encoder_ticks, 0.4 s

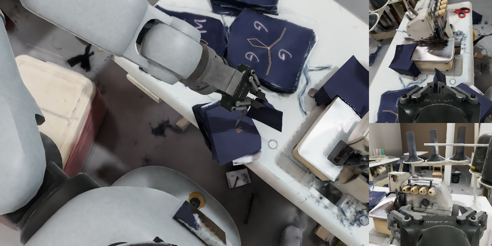R joints -124 79 66 122 26 2 -37, 296 -353 207, 94 22 -27, 22 -97 -1, 102. L joints -25 -27 92 -131 -56 29 -1, 361 33 207, 33 -57 -75, -95 -19 -27, 9. Camera 100 35 1043, 14 12 -98, 63 -78 0
638,2948,2795,3441,2347,2066,1632,102,1761,1737,3090,563,1408,2384,2034,9

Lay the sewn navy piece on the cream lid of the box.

638,2948,2795,3441,2347,2066,1632,102,1746,2125,3179,479,1626,2323,2139,0
